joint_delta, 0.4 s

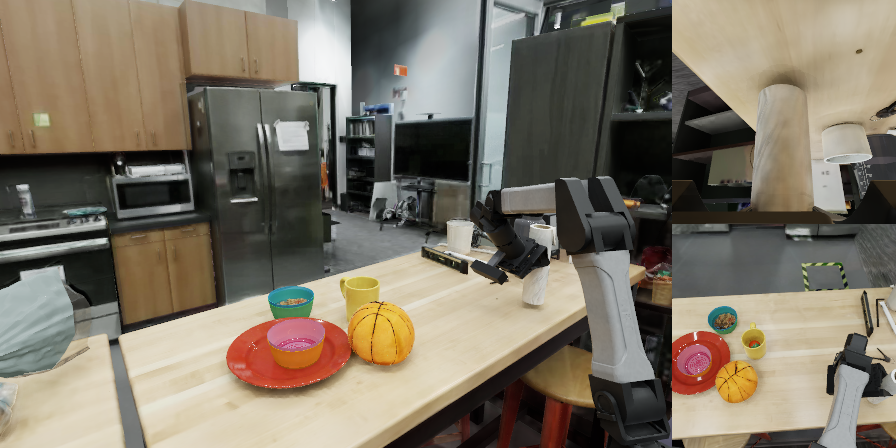R joints -27 113 101 -64 41 -109, 317 -323 131, -14 -66 -74, 97 -23 2, 44. Camera -127 638 458, 79 -57 -23, -59 -81 -2

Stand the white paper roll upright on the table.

R500503465530498501456
